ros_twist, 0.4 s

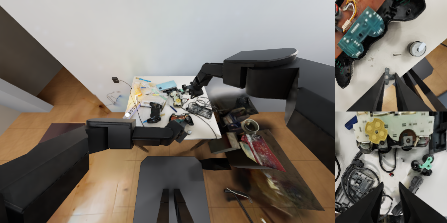R 663 -140 44, 1 21 -98, 98 18 5, 35. L 383 -29 13, 11 -14 -98, -69 -72 2, 21. Base. Camera 219 26 582, 50 1 -87, 1 -100 -1

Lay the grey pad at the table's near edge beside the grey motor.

right_twist: {linear: {x: 0.001, y: 0.001, z: -0.024}, angular: {x: -0.02, y: -0.01, z: 0.03}}
right_gripper: {position: 0.034}
left_twist: {linear: {x: -0.015, y: 0.003, z: -0.011}, angular: {x: 0.01, y: 0.04, z: 0.03}}
left_gripper: {position: 0.017}
cmd_vel: {linear: {x: 0.000, y: 0.000}, angular: {z: 0.000}}
